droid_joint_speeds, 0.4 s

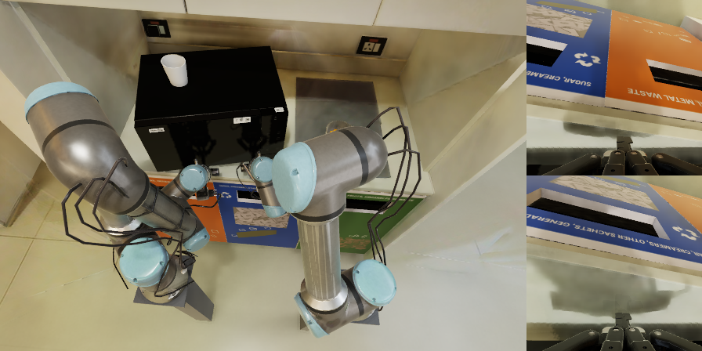R joints 118 -62 131 -194 -99 12, 462 50 26, 58 14 -80, -24 97 0, 1. L joints 41 -83 160 -186 -59 -56, 408 250 28, 57 13 -81, -23 97 0, 0. Camera -187 -8 991, 53 2 -85, 8 -100 3

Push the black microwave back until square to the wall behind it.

[-0.01, 0.02, -0.02, 0.01, 0.00, -0.01, 1.00, 0.04, 0.08, -0.03, -0.09, -0.01, 0.05, 1.00]
